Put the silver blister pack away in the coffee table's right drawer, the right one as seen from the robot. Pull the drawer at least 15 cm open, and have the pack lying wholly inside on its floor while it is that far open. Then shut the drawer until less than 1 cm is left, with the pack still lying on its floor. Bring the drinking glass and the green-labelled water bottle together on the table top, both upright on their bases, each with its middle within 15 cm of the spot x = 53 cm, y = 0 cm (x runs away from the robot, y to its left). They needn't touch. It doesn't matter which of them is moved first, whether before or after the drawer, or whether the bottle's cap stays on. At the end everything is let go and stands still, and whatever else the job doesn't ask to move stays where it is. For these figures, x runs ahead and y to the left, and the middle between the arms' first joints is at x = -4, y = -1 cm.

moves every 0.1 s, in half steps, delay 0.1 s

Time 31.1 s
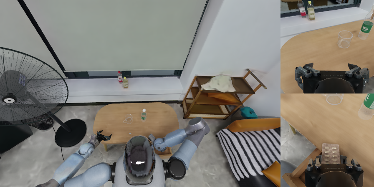C550 R520823360467586538574499567055e615701346 L425792372529564571593499462103e371707242

R559506456497536501490
R558506453497536501490
R557506455497536501490
R556510457497536501490
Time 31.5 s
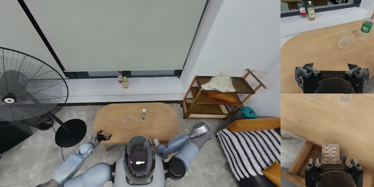C550 R533823353478586546590499544055e621707340 L425792372529564571593499462103e371707242

R555512459497536501490e499520497
R539530467497526501490e481520518
R524546476498512499490
R515562491
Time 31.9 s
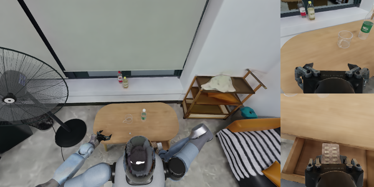C550 R543827347488586549597501524055e621712339 L425792372529564571593499462103e371707242

R509572500
R502570516e459532534
R502568525e456526535
R502566531
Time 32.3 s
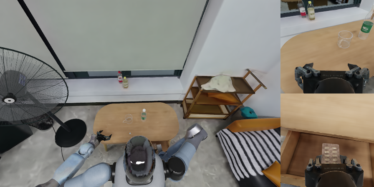C550 R543840348488587548597501522055e615719343 L425792372529564571593499462103e371707242

R503566532
R502552525
R503538517e472514518
R502530505e471510520
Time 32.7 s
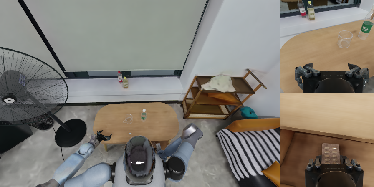C550 R544851353489587549597500522055e610724346 L425792372529564571593499462103e371707242

R500526504
R502516501500500500517
R501508498498500499517
R500502500500500500513
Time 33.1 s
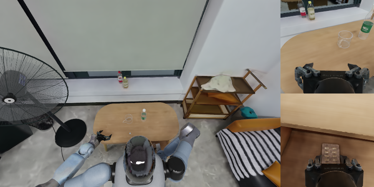C550 R544855354489587549597500523062e607725348 L425792372529564571593499462103e371707242

hold
hold
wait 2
R500476489
R501452483
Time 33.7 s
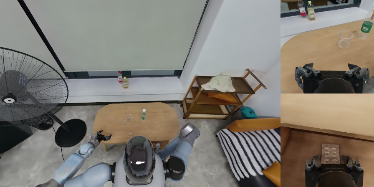C550 R544855354489587549597500523070e607725348 L425792372529564571593499462103e371707242

R504428482
R506416481
R508410477
R508410477
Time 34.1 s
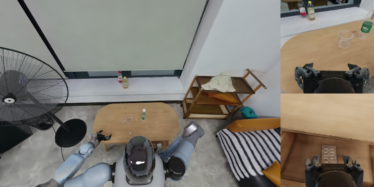C550 R546841350489586549597499522070e612716346 L425792372529564571593499462103e371707242

R506422481
R505434485e543460462
R501462492e530480472
R499486497
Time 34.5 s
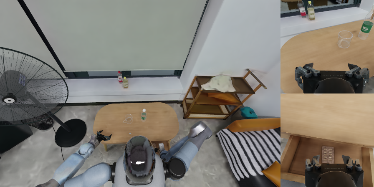C550 R547827346489587549597500523070e619706341 L425792372529564571593499462103e371707242

R497496501
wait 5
R523502488502494501491
R546504474504488502491
R568508460504488500483
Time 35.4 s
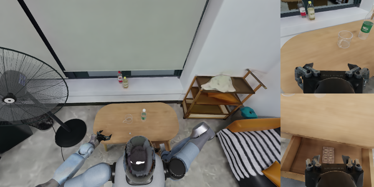C550 R549826345486586550596501526065e623704337 L425792372529564571593499462103e371707242

R568508460506488501487e562470409
R571510459504488502482e559468401
R572510462504488502488
R570508465506488501482
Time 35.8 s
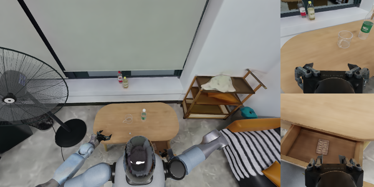C550 R561827337478583551593502537046e633697321 L425792372529564571593499462103e371707242

R571510463505488498487e515468461
R572510462504486500482e510472467
R570508465506488501488
R573510464507486499482
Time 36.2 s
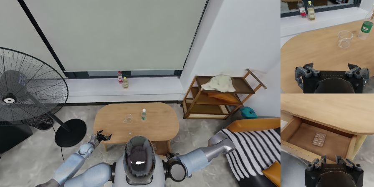C550 R573828330471580553589502546025e636691314 L425792372529564571593499462103e371707242

R570510461504486500488
R569520463506486501483e517498451
R563530467508484501488e529508425
R552550481508490501495
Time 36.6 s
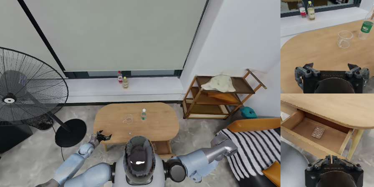C550 R585830322464577553583501556003e638691309 L425792372529564571593499462103e371707242

R537564495509492504500
R525570502509494504500
R525572507507496503500
R518554528506500501500
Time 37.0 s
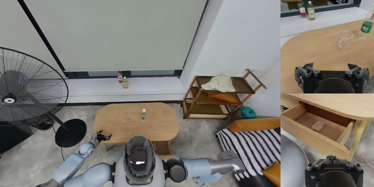C550 R589842320457572554579501561000e643700287 L425792372529564571593499462103e371707242

R516538544
R505516548
R504504541
R501500548
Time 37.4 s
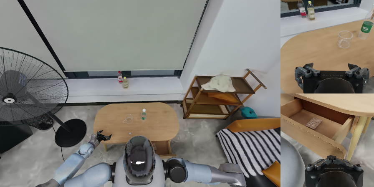C550 R591849326457571555579500561000e643708274 L425792372529564571593499462103e371707242

R500498565
R500496579
R499494582
R500494583
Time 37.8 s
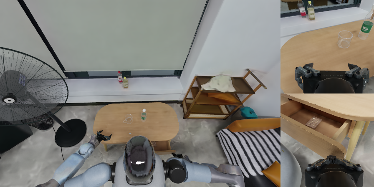C550 R590850338457572555579500562000e642711273 L425792372529564571593499462103e371707242

R500494583
R500494583
R499494581e489544480
R501494553e492532483
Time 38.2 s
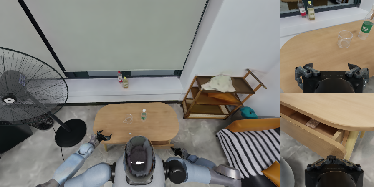C550 R589850352457572555579500562000e641716271 L425792372529564571593499462103e371707242

R501494546
R501500542
R501496546
R502496536
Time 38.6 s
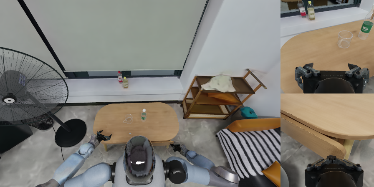C550 R589849361457571555579500561000e640722269 L425792372529564571593499462103e371707242

R501498527
R500500524
R501500522
R501498518
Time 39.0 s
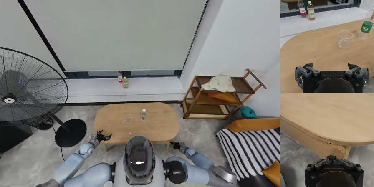C550 R589849366457571556579500561000e639725269 L425792372529564571593499462103e371707242

R502498510
R500500509
R501500513
R500498515
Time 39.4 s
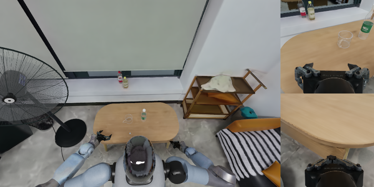C550 R589849368457571556579500561000e639727269 L425792372529564571593499462103e371707242

R500498515
R500500511
R499500506
R501500503
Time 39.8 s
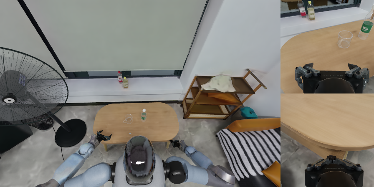C550 R589849370457571556579500561000e638727269 L425792372529564571593499462103e371707242

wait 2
R510486483500500500522
R521472463500500500522
R530458452498498499540
R533450451497498501540
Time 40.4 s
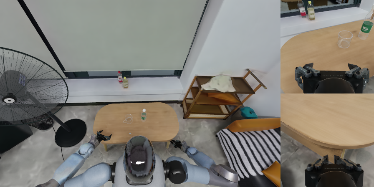C550 R593844367458570557580499561022e640719273 L425792372529564571593499462103e371707242

R534448458497498501540
R531452459496496498540
R515480467495496498540
R502504475494498499533
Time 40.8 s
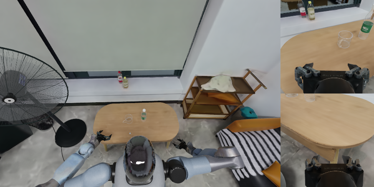C550 R600833362457570557579499561077e642694295 L425792372529564571593499462103e371707242

R498506486497500501519
R499504493498500499507
R499504493
R499502493
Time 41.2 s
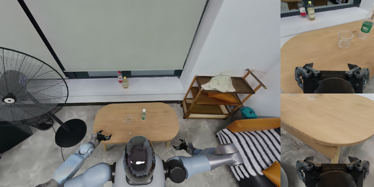C550 R600833360457571556579499561103e641692299 L425792372529564571593499462103e371707242

R500502496
hold
hold
hold
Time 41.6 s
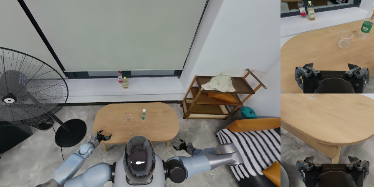C550 R600833360457571556579500561103e641692299 L425792372529564571593499462103e371707242

hold
hold
hold
hold
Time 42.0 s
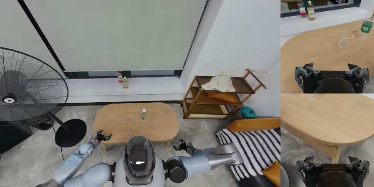C550 R600833360457571556579500561103e641692299 L425792372529564571593499462103e371707242

hold
hold
hold
hold
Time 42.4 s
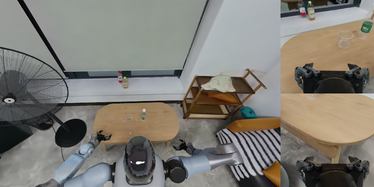C550 R600834360457571556579500561103e641692299 L425792372529564571593499462103e371707242

hold
hold
hold
hold
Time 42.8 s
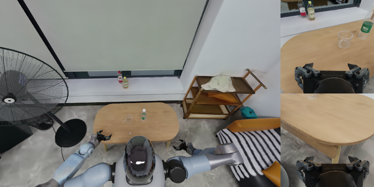C550 R600834360457571556579500561103e641692299 L425792372529564571593499462103e371707242

done
